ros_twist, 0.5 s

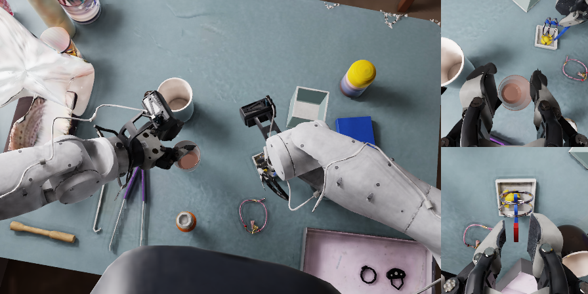R 409 -90 92, 15 9 -98, 54 -84 0, 27. L 399 108 162, 48 -67 -57, -74 -66 15, 38. Camera 189 -6 1039, 23 4 -97, 17 -99 0

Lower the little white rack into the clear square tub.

right_twist: {linear: {x: -0.001, y: 0.000, z: -0.001}, angular: {x: 0.00, y: 0.00, z: 0.01}}
right_gripper: {position: 0.026}
left_twist: {linear: {x: 0.018, y: -0.052, z: 0.030}, angular: {x: -0.16, y: -0.32, z: -0.16}}
left_gripper: {position: 0.038}
